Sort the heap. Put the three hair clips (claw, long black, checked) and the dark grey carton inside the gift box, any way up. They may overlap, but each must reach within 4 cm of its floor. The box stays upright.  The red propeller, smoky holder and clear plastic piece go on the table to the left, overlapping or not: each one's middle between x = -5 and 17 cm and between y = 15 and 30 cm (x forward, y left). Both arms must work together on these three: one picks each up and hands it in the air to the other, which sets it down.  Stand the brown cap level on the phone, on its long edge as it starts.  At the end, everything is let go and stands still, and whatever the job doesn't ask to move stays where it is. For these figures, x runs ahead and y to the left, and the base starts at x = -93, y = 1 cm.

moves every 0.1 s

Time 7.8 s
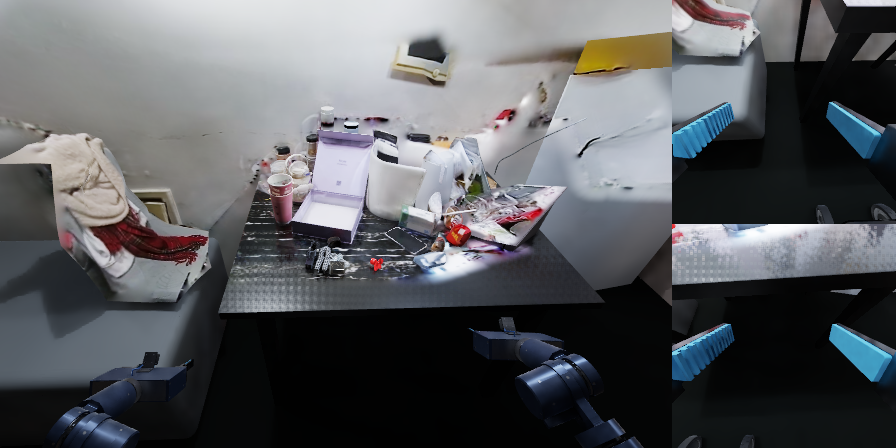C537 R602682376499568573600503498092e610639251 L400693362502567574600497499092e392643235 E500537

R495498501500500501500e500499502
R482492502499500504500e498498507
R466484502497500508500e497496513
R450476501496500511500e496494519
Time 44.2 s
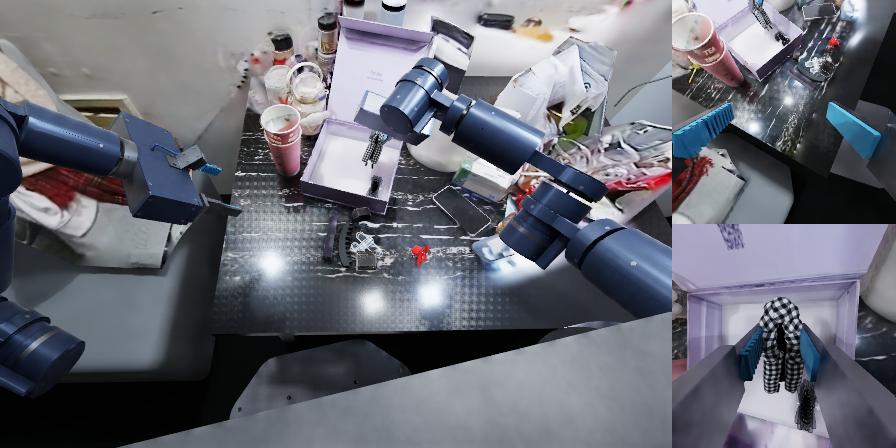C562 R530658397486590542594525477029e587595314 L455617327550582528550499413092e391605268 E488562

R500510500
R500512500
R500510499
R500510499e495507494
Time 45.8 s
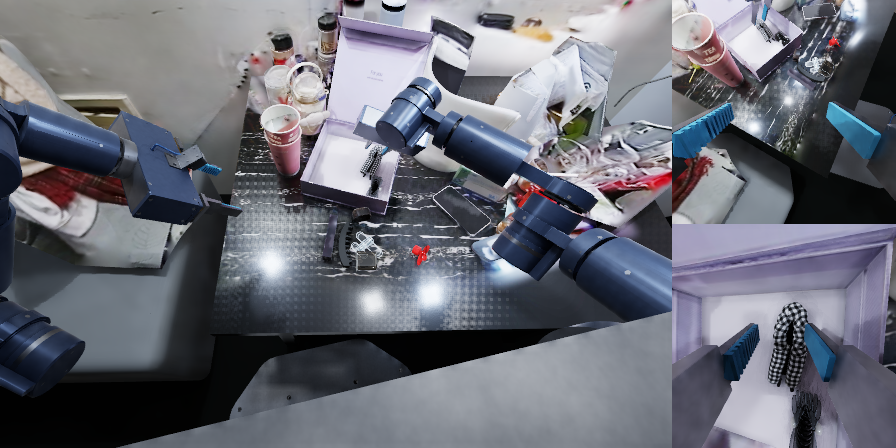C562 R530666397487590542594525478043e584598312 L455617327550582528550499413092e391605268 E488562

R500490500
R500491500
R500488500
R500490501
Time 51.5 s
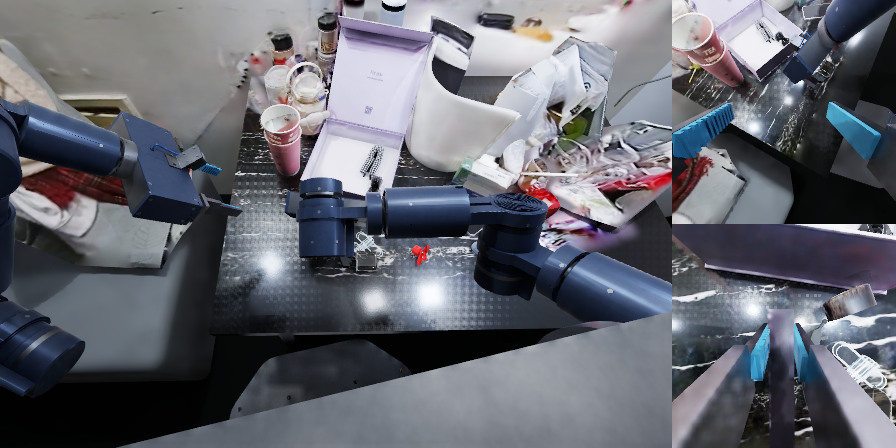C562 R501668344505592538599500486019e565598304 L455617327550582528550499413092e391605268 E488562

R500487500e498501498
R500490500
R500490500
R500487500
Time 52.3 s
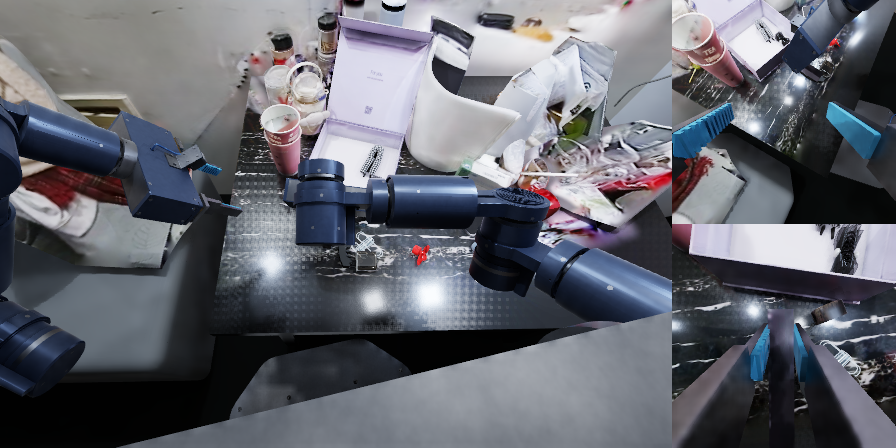C562 R502658344505592538599500486019e565596305 L455617327550582528550499413092e391605268 E488562

R500490500e496502496
R500488499
R500491500
R499496500
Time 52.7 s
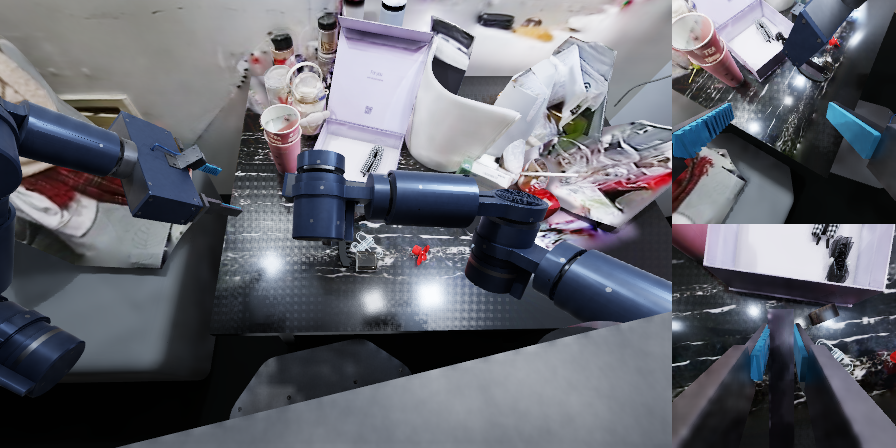C562 R502655344505592538599500486019e564596304 L455617327550582528550499413092e391605268 E488562

hold
hold
hold
R502501509e501497503
R505503532500498500500e506493509
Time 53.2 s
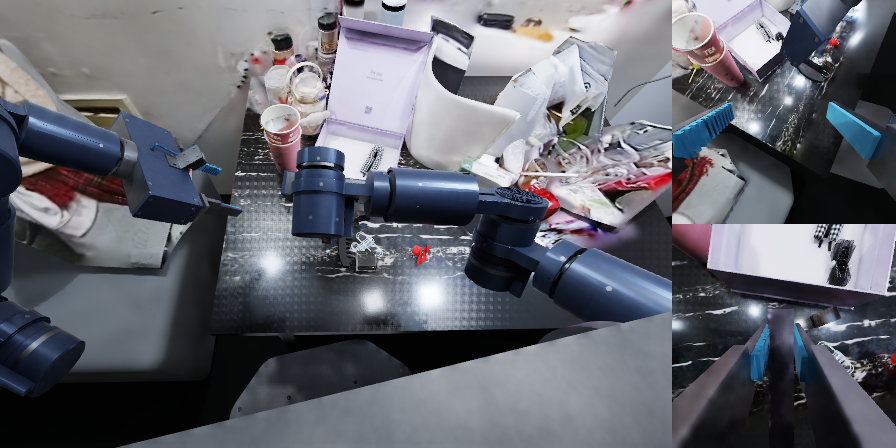C562 R501655347505592538599500488019e564595306 L455617327550582528550499413092e391605268 E488562

R511502559501496501500e511488515
R518498577503496503500e515485518
R524494580505497503500e516483518
R525490570505498502500e514485515
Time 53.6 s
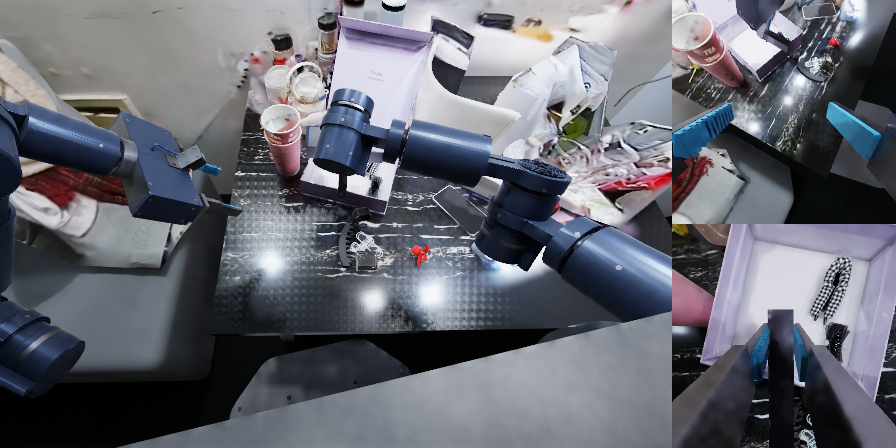C562 R510654379500591542600503494019e570589312 L455617327550582528550499413092e391605268 E488562

R517491546504498502500e509490509
R506496517e505497504
R502499503
hold
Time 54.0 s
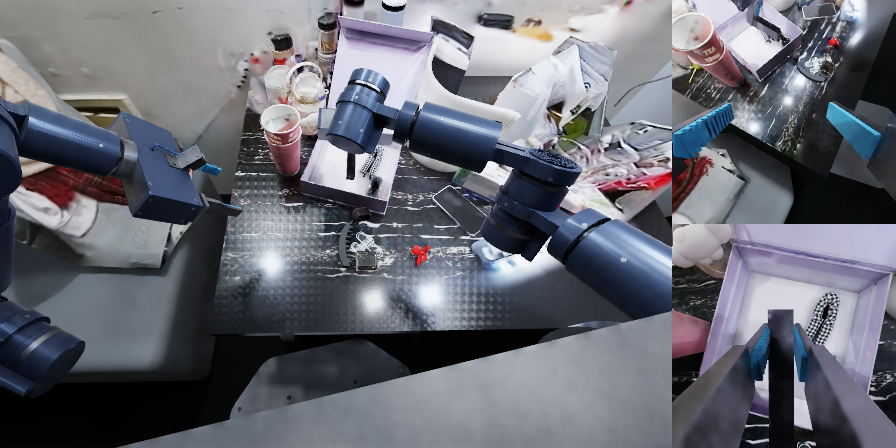C562 R513652387498589545600505495019e572587314 L455617327550582528550499413092e391605268 E488562

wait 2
R500506500
R500512500
R500511499
R500511499
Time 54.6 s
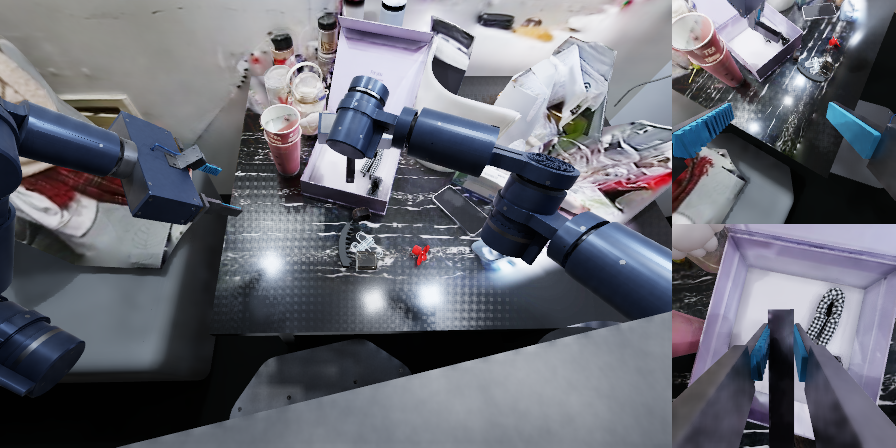C562 R513656387497590544600505496019e571588313 L455617327550582528550499413092e391605268 E488562

R500513500e494509492
R499511500e493509492
R499511499
R500513500
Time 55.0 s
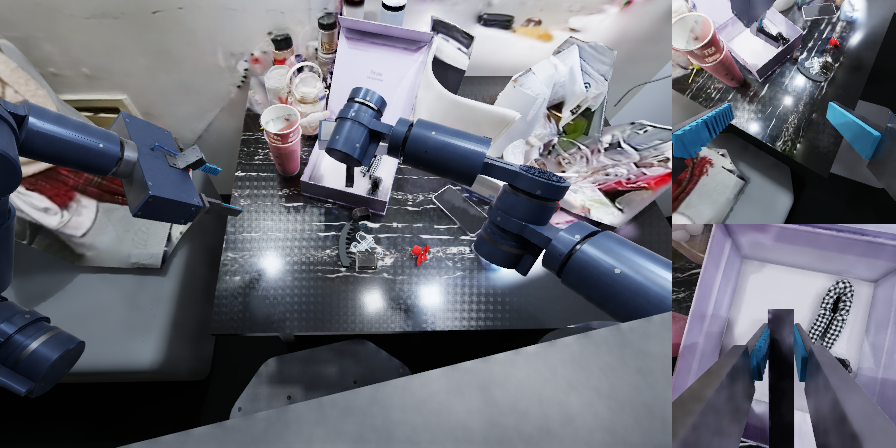C562 R513661387497590545600505495019e570591311 L455617327550582528550499413092e391605268 E488562

R500511500
R500511499
R500513500
R500511500
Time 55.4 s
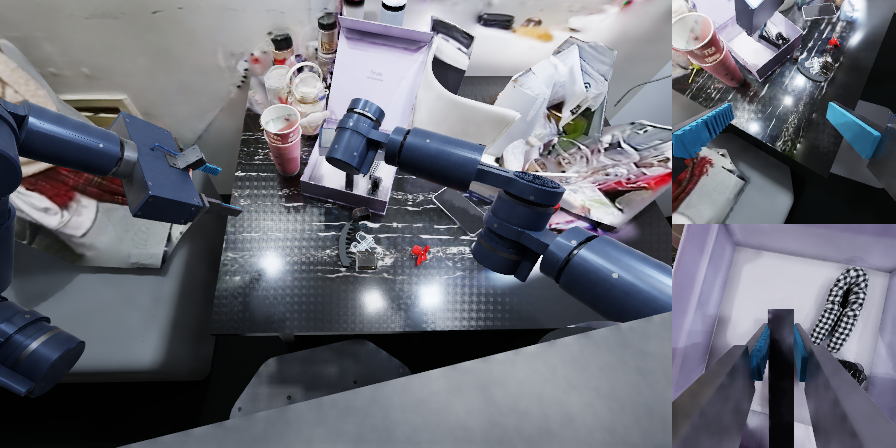C562 R513666387497590544600505495019e568593309 L455617327550582528550499413092e391605268 E488562

R500510499
R500513500
R500511500e492505493
R499507499e494504494
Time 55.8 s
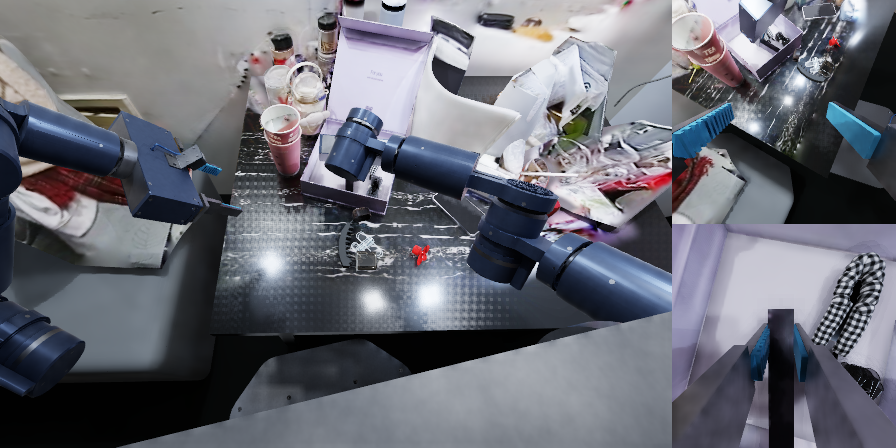C562 R513670387497589545600505496019e567595307 L455617327550582528550499413092e391605268 E488562

R499506499
R500503500500500500514
R500501500500500500514
hold
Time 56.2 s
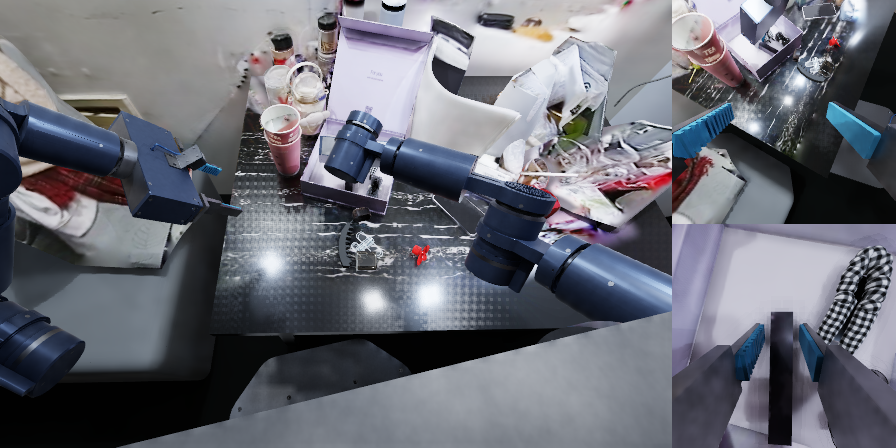C562 R513672387497589545600505495032e566595307 L455617327550582528550499413092e391605268 E488562

hold
hold
hold
R500494500
R500488500
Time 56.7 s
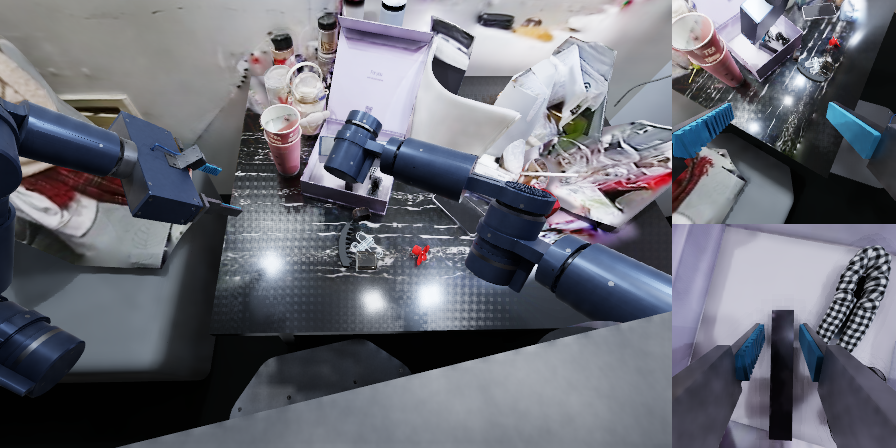C562 R512670386498589545600505496032e566595307 L455617327550582528550499413092e391605268 E488562

R500488500
R501488501
R500487500
R500488500
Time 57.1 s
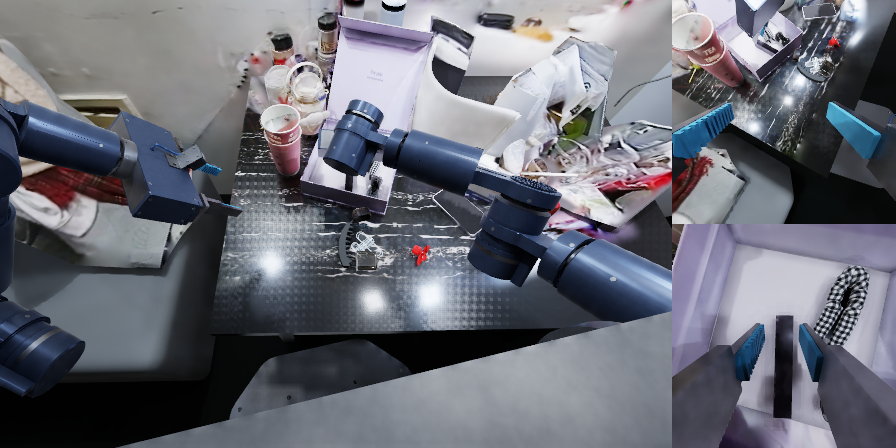C562 R512665386498589545600505496032e568594309 L455617327550582528550499413092e391605268 E488562

R501488501
R500487501
R500488500e498500499
R500488500e498500499
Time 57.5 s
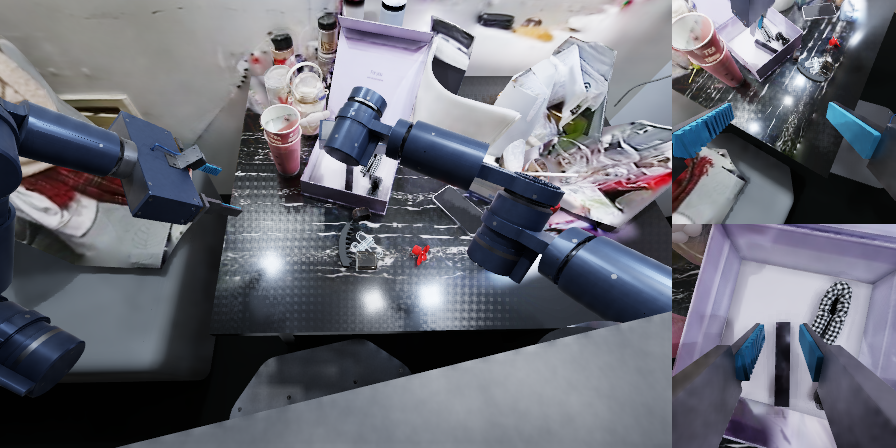C562 R513660387498589545600505495032e569593310 L455617327550582528550499413092e391605268 E488562

R500487500
R500488500
R500488500500500500505
R500487500500500500505
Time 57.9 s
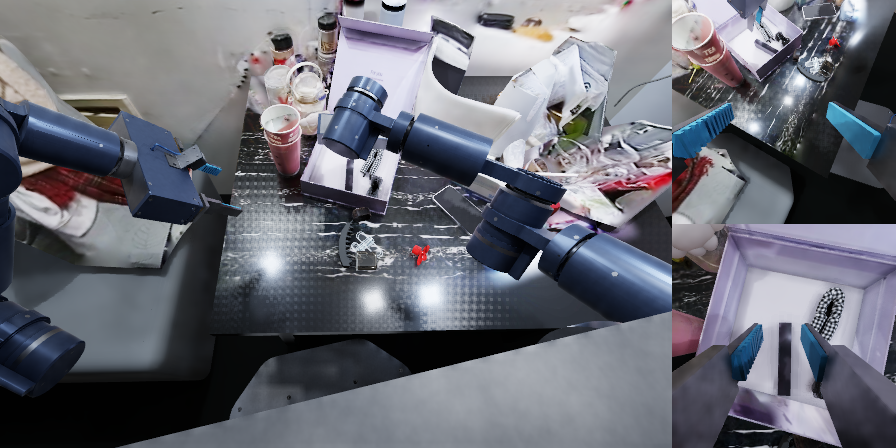C562 R512655386498589545600505496036e569592310 L455617327550582528550499413092e391605268 E488562

R500488501
R500488501
R500487500e496499499
R500488500e496500498
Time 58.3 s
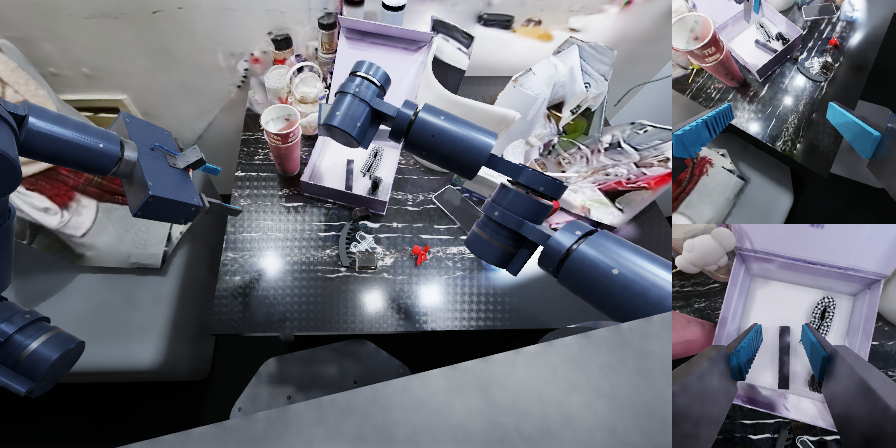C562 R513649387498589545600505495037e569590311 L455617327550582528550499413092e391605268 E488562

R500487500
R500486500
R500488500
R500494500
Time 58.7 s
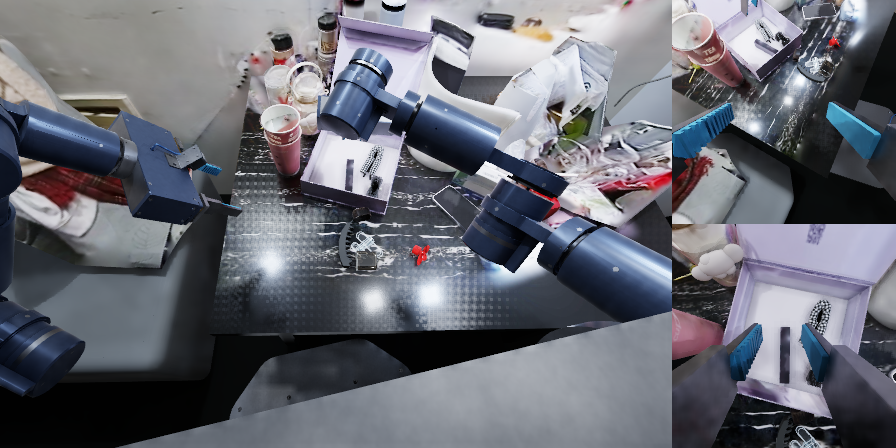C562 R513644387498589545600505496037e568589312 L455617327550582528550499413092e391605268 E488562

hold
hold
hold
R498502495499501500500e500501499
R493510479498502501500e502506497
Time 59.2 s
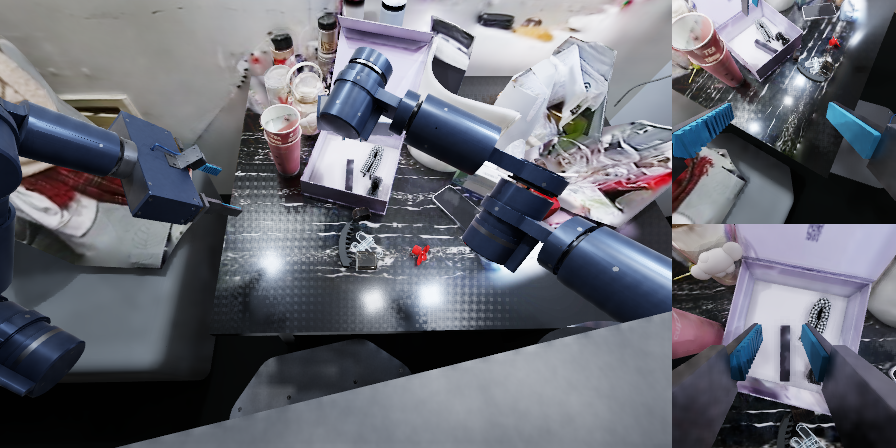C562 R512645384498590544600505494037e568590311 L455617327550582528550499413092e391605268 E488562

R489519459496502501500e507514494
R488529440493501500500e508518492
R491534426492501499500e510521490
R498536420491501498500e510521489
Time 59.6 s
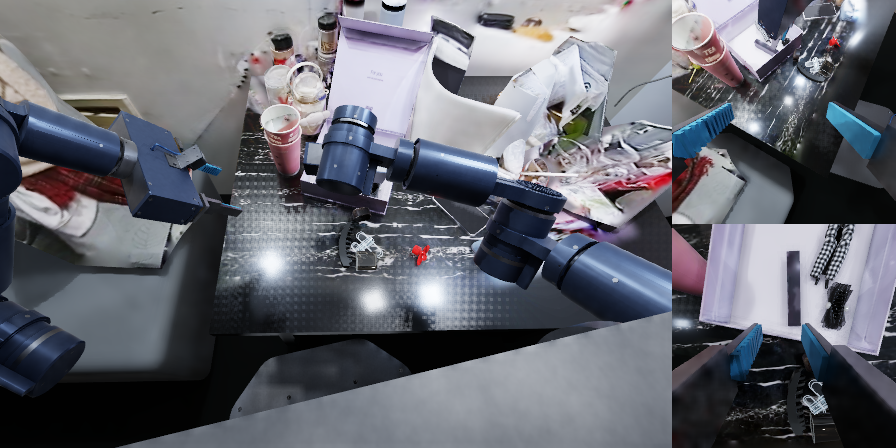C562 R507657357499594535599505491037e572597308 L455617327550582528550499413092e391605268 E488562

R502534422491500497500e509519489
R506526435493500497500e507515490
R506516460496500498500e505509494
R503506485e501503498
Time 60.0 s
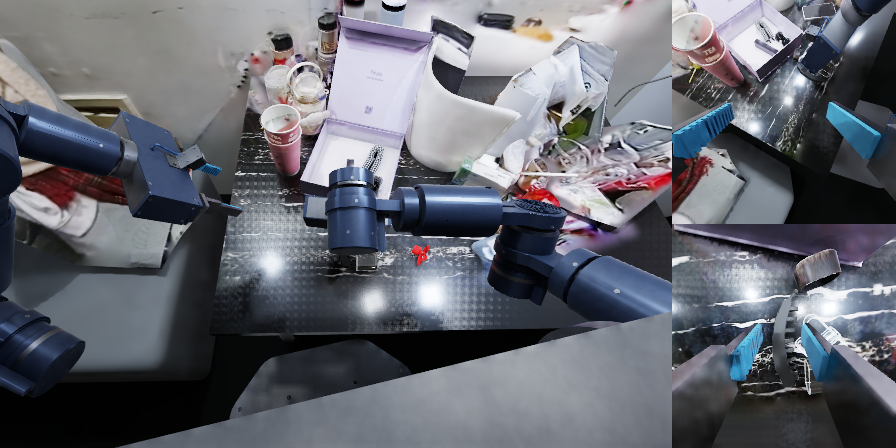C562 R509666334502596527600501490037e574603305 L455617327550582528550499413092e391605268 E488562

R500501498
hold
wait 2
R499506501500501500500
R499511502500503500500
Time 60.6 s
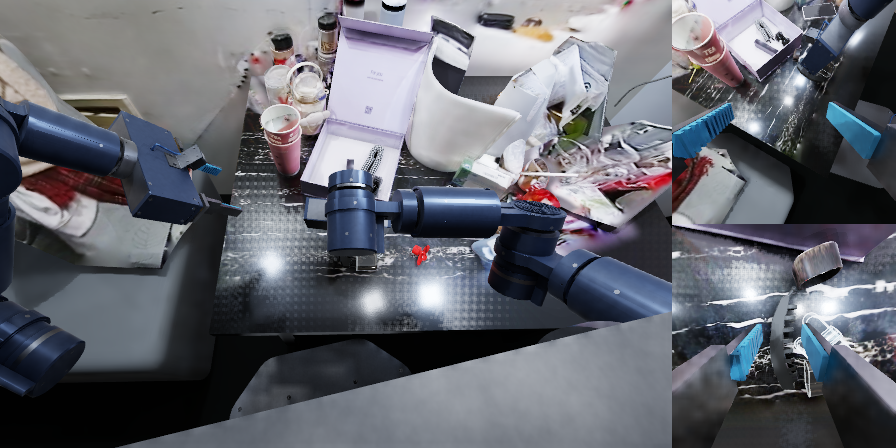C562 R509668334503596526599500489037e574603304 L455617327550582528550499413092e391605268 E488562

R499509501
R499510501
R500513501
R500509500
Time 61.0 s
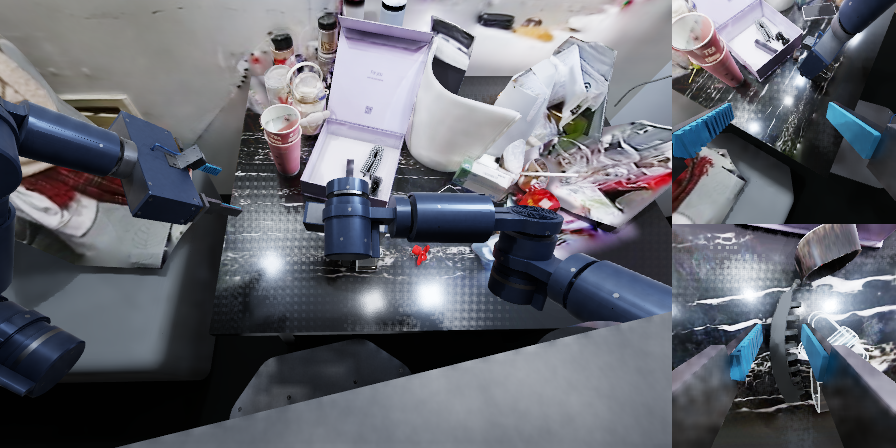C562 R509673334503596526599501487037e574604303 L455617327550582528550499413092e391605268 E488562

R500506499
R500506500
R501503500500501500495
R500500500500501500495
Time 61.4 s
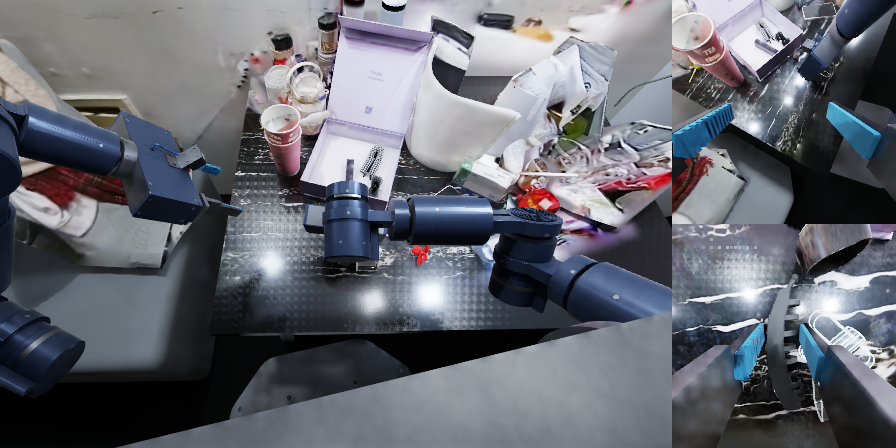C562 R509675334503596526599500487033e574605302 L455617327550582528550499413092e391605268 E488562

R500500500500500500490
R500500500500500500490
R500500500500500500490
R500500500500500500495
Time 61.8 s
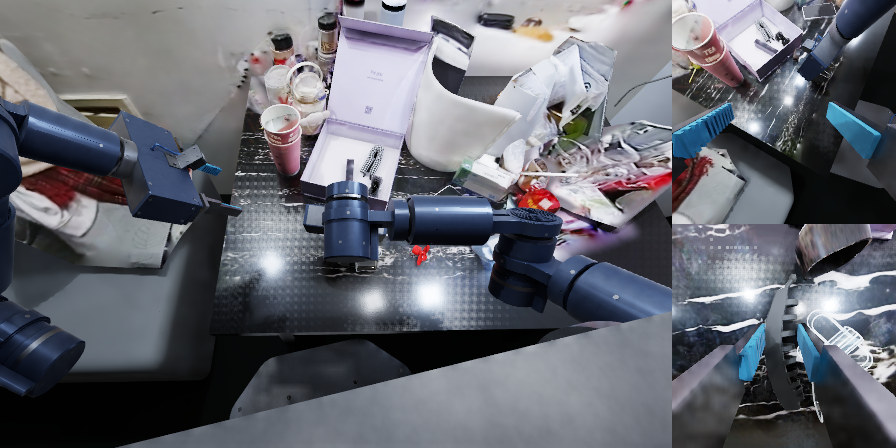C562 R509675334503596526599500487029e574605302 L455617327550582528550499413092e391605268 E488562

R500500500500500500495
R500494500500500500495
R501488500500500500505
R500490500
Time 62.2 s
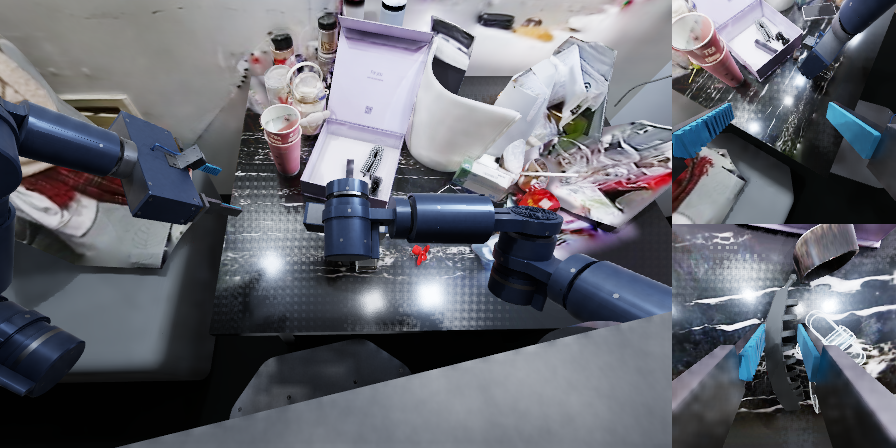C562 R509672334503596526599500487029e574604303 L455617327550582528550499413092e391605268 E488562

R500491500
R500488500
R500490501
R500490501
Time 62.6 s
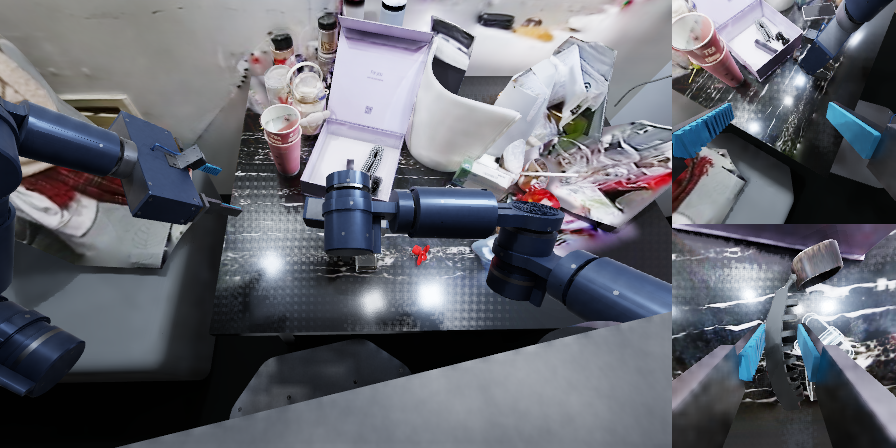C562 R509668335504596526599500487029e574603304 L455617327550582528550499413092e391605268 E488562

R500487500
R500490500
R500491500
R500488500
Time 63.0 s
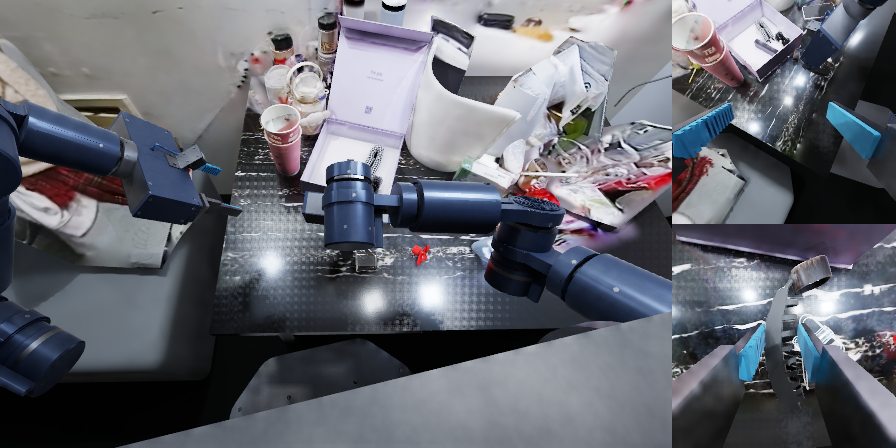C562 R510663335504596526599500487029e573601305 L455617327550582528550499413092e391605268 E488562

R500490500
R500490500
R500487500e495500498
R500490500e495502497
